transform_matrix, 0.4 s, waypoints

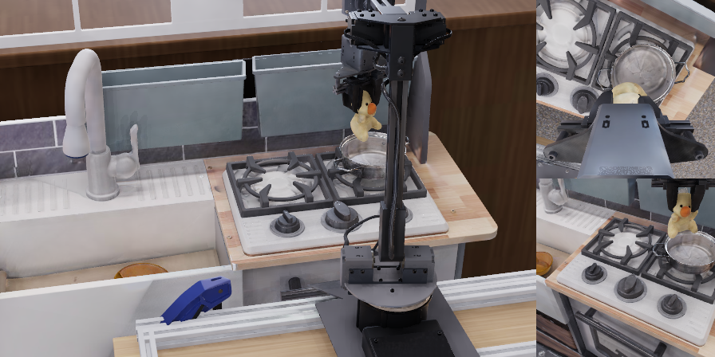R 338 -50 143, 3 0 -100, 42 -91 1, 25. Camera -904 301 830, 83 -14 -54, -17 -99 0
matrix: 0.906 0.423 0.030 0.338 0.423 -0.906 0.000 -0.050 0.027 0.013 -1.000 0.143; gripper: 0.025

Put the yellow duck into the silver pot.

matrix: 0.913 0.408 0.003 0.348 0.408 -0.913 0.007 -0.072 0.006 -0.005 -1.000 0.105; gripper: 0.000
